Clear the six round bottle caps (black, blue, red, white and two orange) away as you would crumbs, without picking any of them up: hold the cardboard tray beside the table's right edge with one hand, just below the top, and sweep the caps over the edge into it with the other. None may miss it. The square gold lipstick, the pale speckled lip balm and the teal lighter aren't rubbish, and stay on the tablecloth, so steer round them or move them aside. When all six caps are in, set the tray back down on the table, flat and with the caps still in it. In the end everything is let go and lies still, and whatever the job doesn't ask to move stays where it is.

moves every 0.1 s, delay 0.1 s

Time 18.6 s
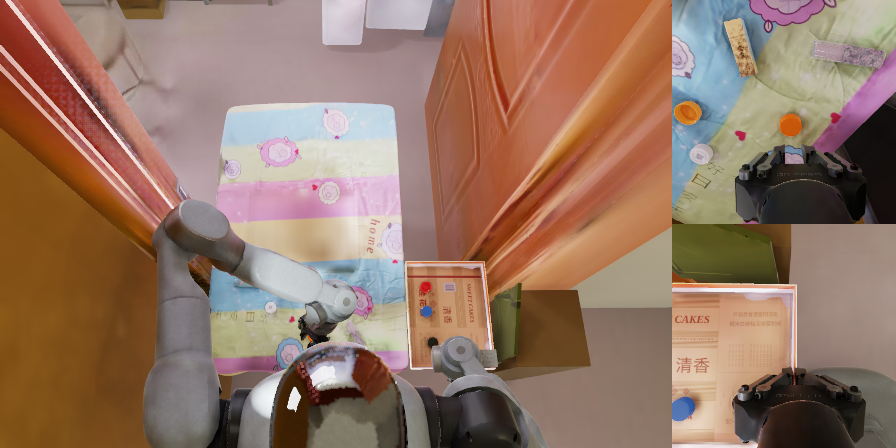C569 R583861282517598501500501400003e610757207 L484851298480596483560499420023e430725332

L522501519505500494500
L527500519505501493500
L529500522505501492500e508492503
L528501522505501491500e507491503
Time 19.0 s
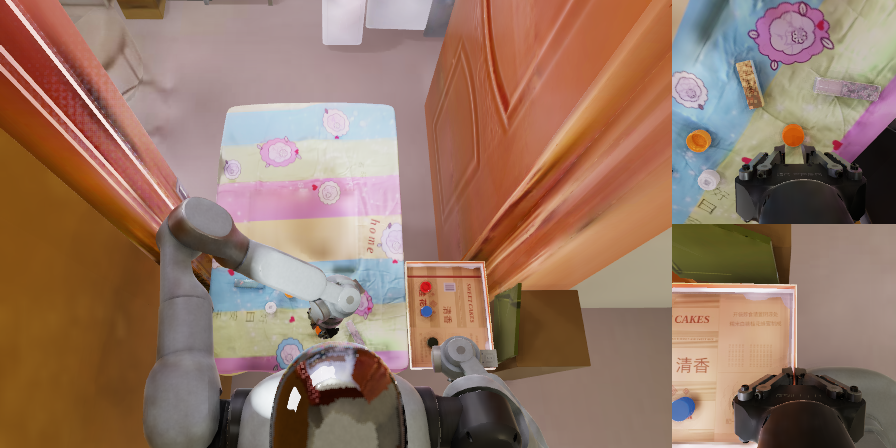C569 R583861282517598501500501400003e610757207 L494851306489599490560498420023e432723333

L525501526507503491500
L523501525507505490500
L527500524507510488500
L529500524507514487500e501490502
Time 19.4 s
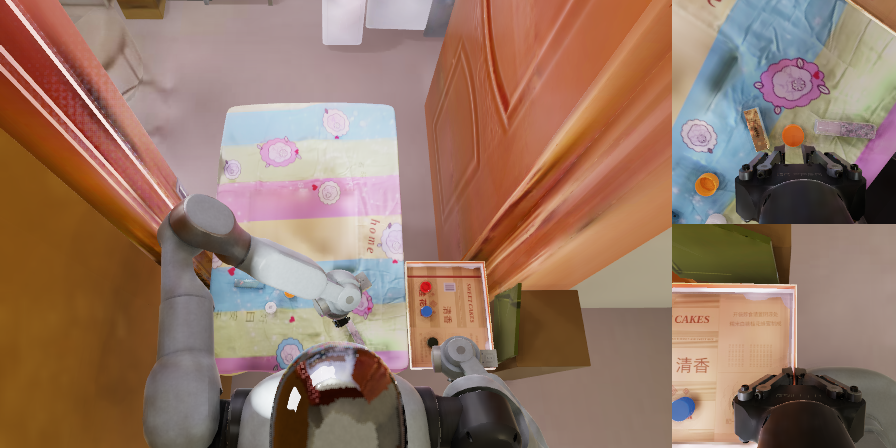C569 R583861282517598501500501400003e610757207 L504851317504600501552499414023e433721334

L534500517506515486500e506490503
L537500514506514487500
L540501508505511487500
L543501506504508486500
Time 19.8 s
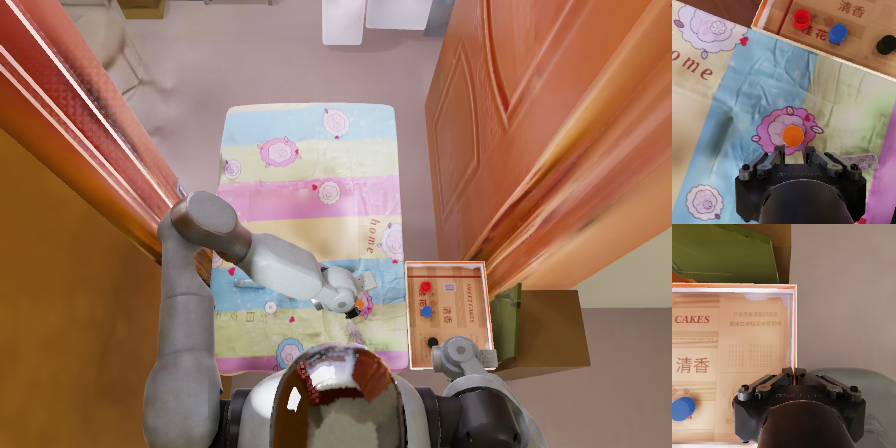C569 R584861282517598501500501400003e610757207 L520851324524597508533500406023e434720334

L542502504503506486500
L543502505504504487500
L543502505503503489500e502528493
L545501505502502489500e502532491
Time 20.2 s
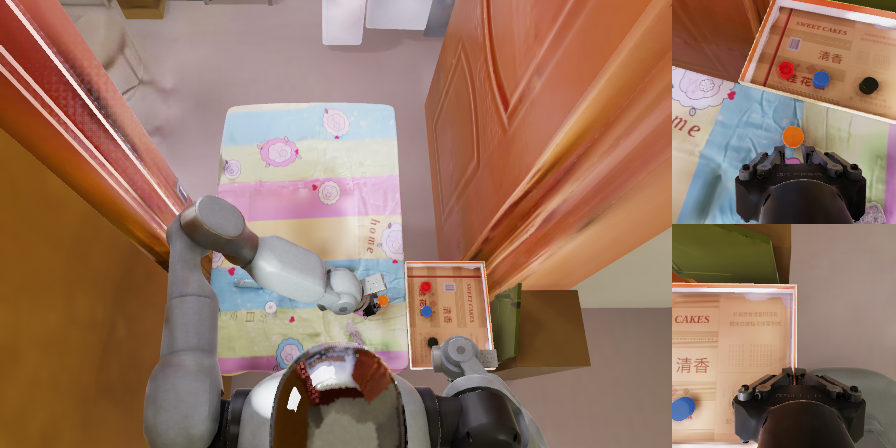C569 R584861282517598501500501400003e610757207 L538851326543590511525500403023e438725333

L546501508501500492500
L547501508501500496500
L527482505500500502507e512506498
L500466505499498507507e497489503
